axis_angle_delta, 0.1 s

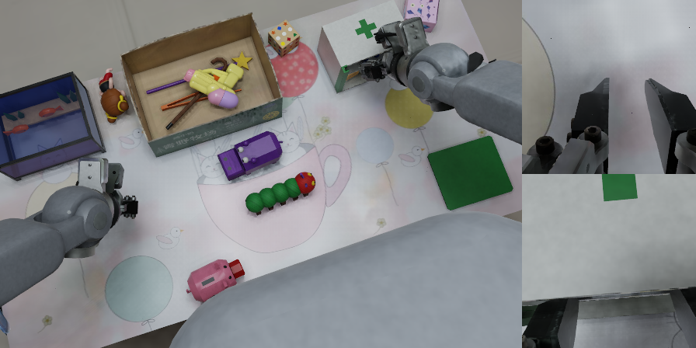R 511 -350 75, 49 4 -87, 10 -100 1, 54. L 379 226 78, 25 -10 -96, -34 -94 1, 22. Camera 99 33 1221, 21 -7 -97, -31 -95 0

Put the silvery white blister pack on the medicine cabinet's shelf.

right position: 0.2 0.0 0.0; rotation: -0.01 0.03 1.00 0.4; gripper: 6.9
left position: 0.0 0.0 0.0; gripper: 2.2
